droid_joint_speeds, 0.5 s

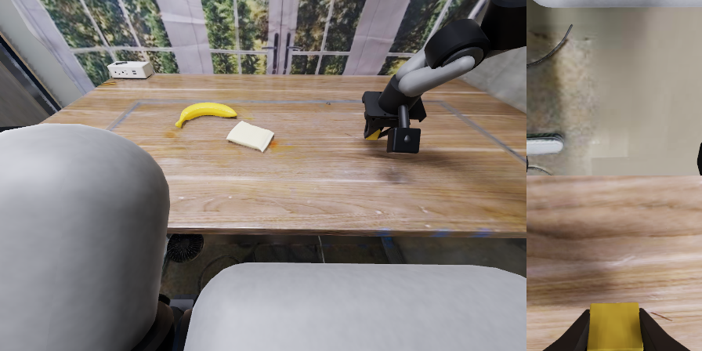R joints -96 69 -78 -111 -25 -44 -63, 437 -193 41, 31 -8 -95, 13 99 -4, 23. L joints -36 73 -111 -113 -2 36 -2, 105 272 -377, -3 1 -100, -100 -1 3, 89. Torso joints 427. Base. Camera 64 61 289, 69 0 -73, 1 -100 1

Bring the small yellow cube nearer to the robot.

[-0.12, 0.62, -0.19, -0.69, 0.09, 0.27, -0.09, 0.80, 0.00, 0.00, 0.00, 0.00, 0.00, 0.00, 0.00, 0.01, 0.000, 0.000, 0.000, 0.000]
